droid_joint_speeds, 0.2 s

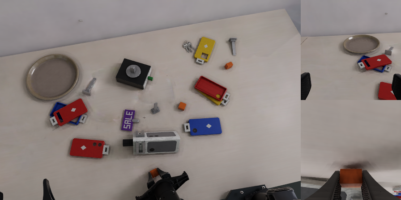R joints 78 111 -40 -77 39 -38, 156 -11 20, 63 15 -76, -23 97 0, 23. L joints 6 1 1 -9 18 14, 179 316 192, 97 8 -23, 5 -99 -10, 100. Camera 116 11 764, 37 -8 -92, -21 -98 0

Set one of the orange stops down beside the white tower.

[0.00, -0.01, -0.01, 0.02, 0.00, -0.02, 1.00, 0.00, 0.00, 0.00, 0.00, 0.00, 0.00, 0.00]
